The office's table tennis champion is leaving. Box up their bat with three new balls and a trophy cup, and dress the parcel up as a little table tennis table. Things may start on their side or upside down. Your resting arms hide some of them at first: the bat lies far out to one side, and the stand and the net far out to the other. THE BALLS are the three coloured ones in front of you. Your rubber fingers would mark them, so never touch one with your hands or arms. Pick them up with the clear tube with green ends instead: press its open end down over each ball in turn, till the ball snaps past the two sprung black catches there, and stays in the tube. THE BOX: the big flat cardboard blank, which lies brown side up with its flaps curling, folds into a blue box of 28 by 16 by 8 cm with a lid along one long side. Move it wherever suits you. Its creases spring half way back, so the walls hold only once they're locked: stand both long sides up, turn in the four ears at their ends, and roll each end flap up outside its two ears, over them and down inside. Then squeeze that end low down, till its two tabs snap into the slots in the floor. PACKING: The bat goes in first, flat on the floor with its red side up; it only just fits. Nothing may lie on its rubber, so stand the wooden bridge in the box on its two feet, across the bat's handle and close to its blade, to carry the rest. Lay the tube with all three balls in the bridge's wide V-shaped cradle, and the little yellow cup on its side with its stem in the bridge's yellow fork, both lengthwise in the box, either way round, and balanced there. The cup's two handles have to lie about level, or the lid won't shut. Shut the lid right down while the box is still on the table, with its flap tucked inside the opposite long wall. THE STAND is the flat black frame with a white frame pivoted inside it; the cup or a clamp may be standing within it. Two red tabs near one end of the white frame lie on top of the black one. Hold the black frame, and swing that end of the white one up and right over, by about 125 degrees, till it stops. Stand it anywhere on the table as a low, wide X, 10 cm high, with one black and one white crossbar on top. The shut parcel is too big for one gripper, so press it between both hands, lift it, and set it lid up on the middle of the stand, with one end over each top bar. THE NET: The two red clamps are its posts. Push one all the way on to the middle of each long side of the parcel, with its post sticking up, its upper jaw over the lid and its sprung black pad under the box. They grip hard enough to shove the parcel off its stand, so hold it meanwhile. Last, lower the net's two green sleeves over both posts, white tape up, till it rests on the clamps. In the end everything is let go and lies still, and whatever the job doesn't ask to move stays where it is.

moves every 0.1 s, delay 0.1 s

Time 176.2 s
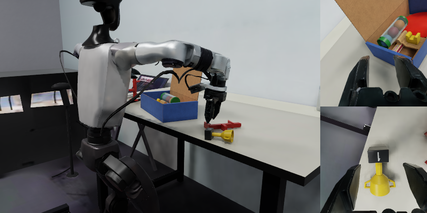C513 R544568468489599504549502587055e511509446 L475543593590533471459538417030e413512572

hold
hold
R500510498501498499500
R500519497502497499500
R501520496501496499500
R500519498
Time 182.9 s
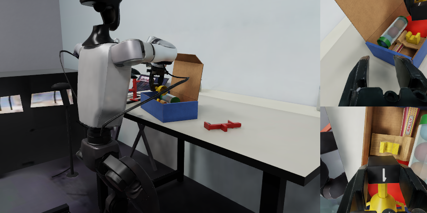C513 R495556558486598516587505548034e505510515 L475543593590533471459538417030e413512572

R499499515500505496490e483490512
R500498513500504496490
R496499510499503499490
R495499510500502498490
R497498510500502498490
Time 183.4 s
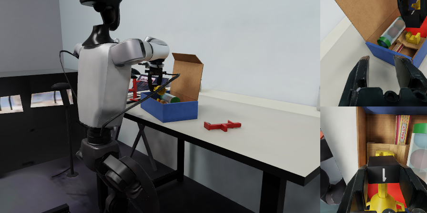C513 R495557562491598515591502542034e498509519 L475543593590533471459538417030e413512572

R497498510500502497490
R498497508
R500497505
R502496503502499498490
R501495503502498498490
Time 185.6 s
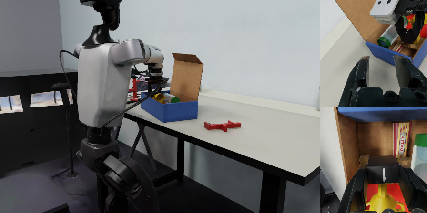C513 R495567567494598516593500538034e491514522 L475543593590533471459538417030e413512572

R498509500
R498510500
R499508500
R499507500
R498508500
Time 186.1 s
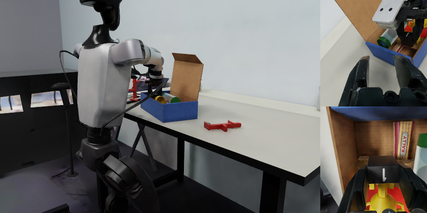C513 R495570567494598517593500538034e491515522 L475543593590533471459538417030e413512572

R498507500
R498505500
R499503500
R499502500
R498502499
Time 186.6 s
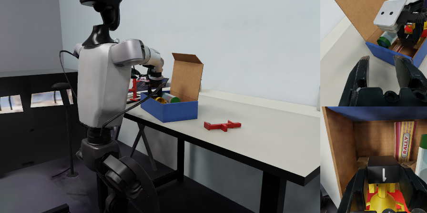C513 R495571567493598517593500538034e491516522 L475543593590533471459538417030e413512572

R498502499500500500514
R498501499500500500512
R499500500500500501510
hold
hold
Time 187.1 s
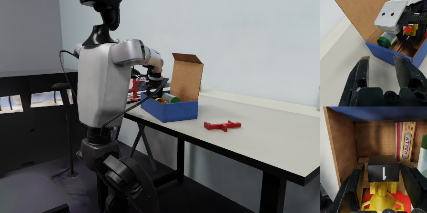C513 R495572567494598517593500538044e491516522 L475543593590533471459538417030e413512572

hold
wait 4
R500485499
R501470499
R500471498
R497471497
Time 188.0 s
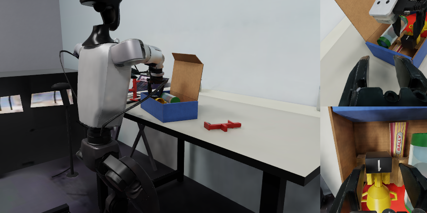C513 R496564567494598518592498538044e493512522 L475543593590533471459538417030e413512572

R498467497
R500470498
R507476495503501504500
R515478493506501508500
R522478490512502512500
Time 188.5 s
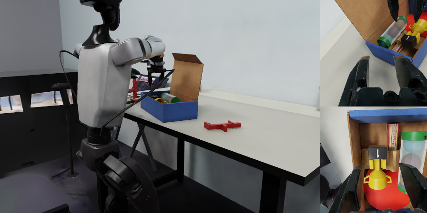C513 R500552565491598520593501536044e498507518 L475543593590533471459538417030e413512572

R520483487515501514500
R518486483518502514500
R514485481519503513500
R512486478520504512500e531524453 L499499493496500499500
R512485477521505511500e524525450 L499498487492500499500
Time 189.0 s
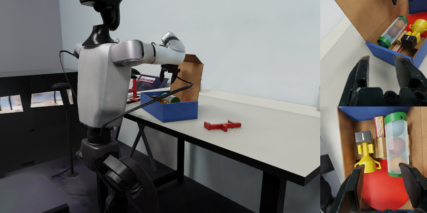C513 R510550556476588542595512530044e515515501 L474543593590533471459538417030e413512572

R510486473522505510500 L499496480487500497500
R509486473523506508500 L499496476484500497500
R513485472523509505506 L499496474482500496470
R515483472523510504506 L499496473482500496470
R517483471523512502508e490519442 L499496473482500496483
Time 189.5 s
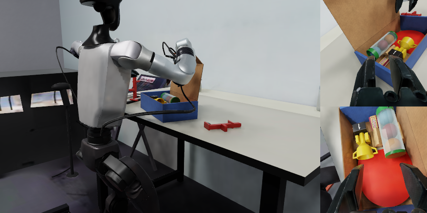C513 R516551542473570566596518520050e519528477 L474541583591521464460520411000e410509570

R520484470523513501505e484514440 L499495473482501496500
R519483471522513500500 L499495473482501496500
R520481473522514498500 L499495473482501496500
R525479474520516496500 L499497481488500497500
R527479475519516494500 L499499491494500499500
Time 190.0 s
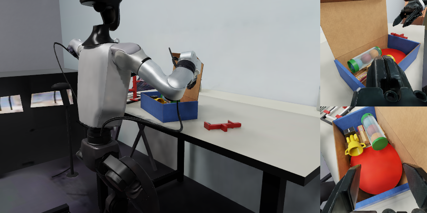C513 R524550528489550586598517502054e510536455 L474539572591507460460501408000e408508568

R530479479517517492500 L499501497
R532480482516518491500 L498502499
R535477493513519490500 L498502498
R536477500511519490500 L498502499
R525483502506514492500 L499501499
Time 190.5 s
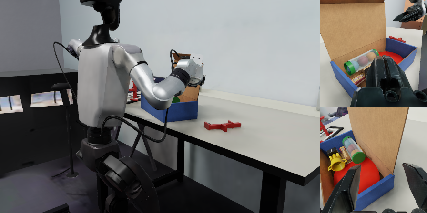C513 R536542524515530594598509481054e503541450 L474539572592506460460500408000e408508568

R519489505503510494500
R515490509502507495500
R513492512501505497500
R512497509500505498500
R510498506500505499500
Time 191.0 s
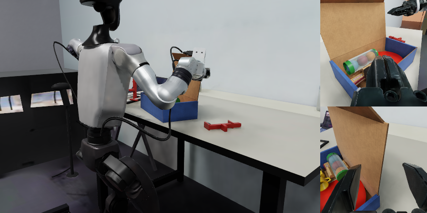C513 R543537529525524594596503473054e506542455 L473539572592506460460499408000e408507568

R508498504500504499500
R507498503500504499500
R508498503500504499500
R508498504501504499500
R508497504500503498500
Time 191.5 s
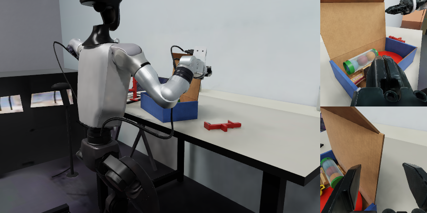C513 R545536532529523593595502469054e508542458 L473539572592506460460499408000e408507568

R505499501
R504499499
R504499497
R503499497
R503499497
R503499497
R503499497
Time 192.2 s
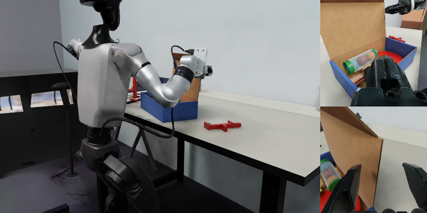C513 R546536532530523592595501468054e508542459 L473539572592506460460499408000e408507568

R502499498
hold
hold
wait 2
R494501513
R489502526
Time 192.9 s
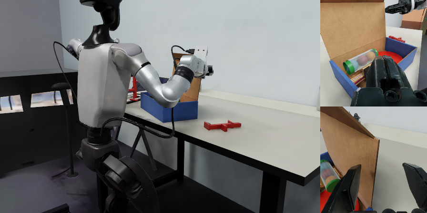C513 R547535532532523592594500467054e508542459 L473539572592506460460499408000e408507568

R481503525502497495493
R479505515502495490493
R478502503504493483492
R476498498506491480500
R475497494505490478494
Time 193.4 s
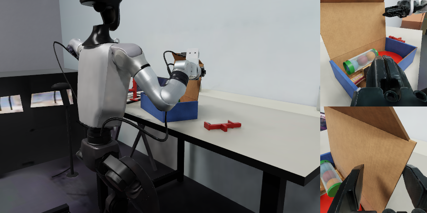C513 R540537537531515594595487471045e505545459 L473539572592506460460499408000e408507568

R475496495504489478500
R475499495501488478493
R475501495499488478494
R475503495497488477492
R476504495496488478495
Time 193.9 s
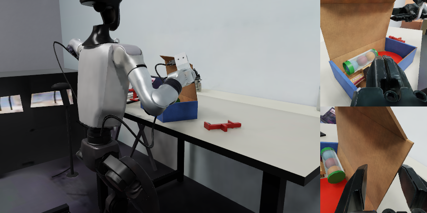C513 R532537534521507598589457484035e498545450 L473539572592506460460499408000e408507568

R477507495494489478492
R479511494493491479494
R480514494491494479492
R479515495490495479495
R480515495490495479492
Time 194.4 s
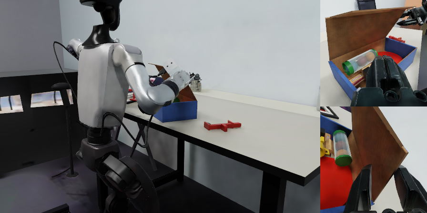C513 R525541530513514598571430500024e495543445 L473539572592507460460499408000e408507568

R481515495490495480494
R482518495490498480489
R484520496490500480492
R487517497492501484493 L506502489500501501500
R491513498494501488500 L511503479501502502500
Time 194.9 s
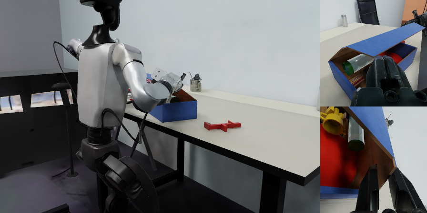C513 R518548528517525595546412514008e492540441 L474540570592507461461499408000e408507568

R494508499497501494500 L516504467502504503500
R496505499 L519504463502505503500
R497503499 L516503468502504503500
R497503500 L517502467502504503500
R498503500 L518502464502505503500
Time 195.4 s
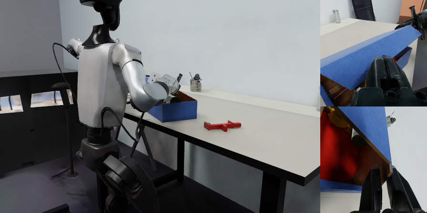C513 R518549528519526595542410516007e491540440 L480542559590513458458498409000e409507569

R498503500 L516501468502505502500
R498502500 L517502467502505502500
R498502500 L518502465502505503500
L516502467502505502500
R499500500500500499493 L514505471502504501500
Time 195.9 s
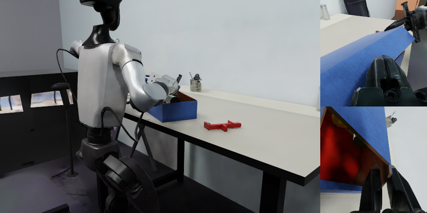C513 R517550528519526595543411516007e491540440 L488543545586518453453498412000e412511571

R500500500501500499493 L514508473501504500500
R499502499501500499500 L511512480499504497500
R499502499501500498500 L507515490499502495500
L506519500497500492500
R500502500 L508520502496500490500e508536498
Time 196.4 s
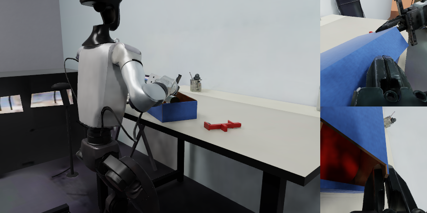C513 R517550528520525595540410515003e490540440 L492549538586511450450498414000e417520573

R499504500502500497498e493505501 L510520504497500493500e509533497
R498506499503500495498e491506500 L513518507500500496500
R498504499502500496498 L510508506502500498500
R498503500501499497498 L508505505
R497502500 L506502503
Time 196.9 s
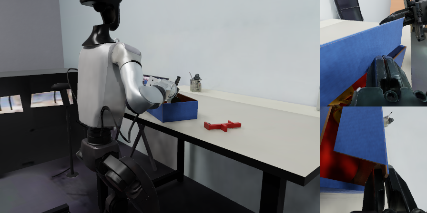C513 R517551527522522595536408513003e488541440 L495556539585508449449499414000e420529572

R496506500502499494498 L504505502
R495509499503499491498 L502506500
R495510499504499491498 L501505500
R495509499504499492514 L499500498
R495509499503499492505 L497497497
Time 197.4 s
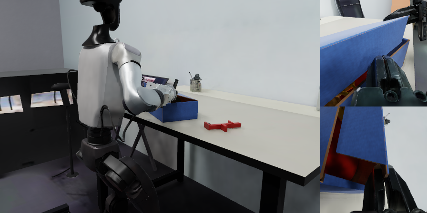C513 R516554527524514596525403508007e485542440 L495560540586508450450499413000e420531572

R496510499502499492500 L495496496
R497510499502500492500 L494496494
R498509499501500494500 L496494494
R498507499500500496500 L498495494
R499504500 L499496495
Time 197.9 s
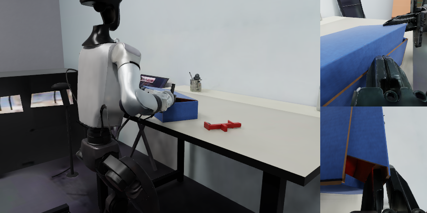C513 R515556527525508597516401505005e484543440 L493559540587509451451499413000e419530572

R499503500 L500496495
R499503500 L500496495
R499502500 L500496496
L500497497
L500498498
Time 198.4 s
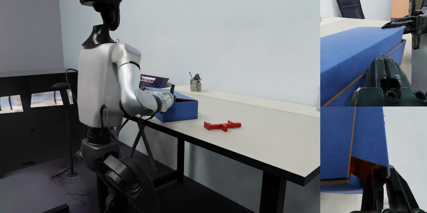C513 R515557527525509597515401505004e484544440 L493559539586507450450499413000e419530572

L500499498
hold
hold
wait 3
R500500500500500500505 L498491501504501506500
R500500500500500500505 L496482502507502513500
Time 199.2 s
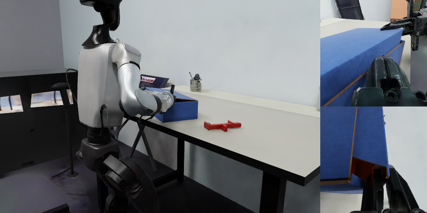C513 R515557527525509596516401506006e484543440 L493558539586508449449500414000e419527572

R501500497500500500506 L497481505509503518500
R504499493 L500486504507503519500
R508499486501502499500 L507496510507503517500
R511499480501503499500 L513503517507503515500
R513498477501504499500 L517507521507503514500
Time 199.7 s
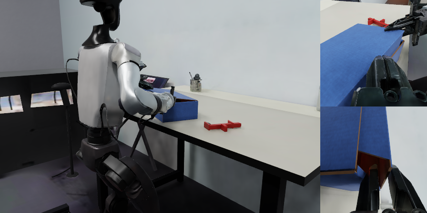C513 R516558522525510596515401506011e483541438 L495552543577537447443500418000e419515574

R514498477501504499500 L518507524507502514500
R511497485501504499500 L512505518505500509500
R509496490501504500500 L505508512502498505500
R508495491501505500500 L501510506
R508494490500506501500 L501512504
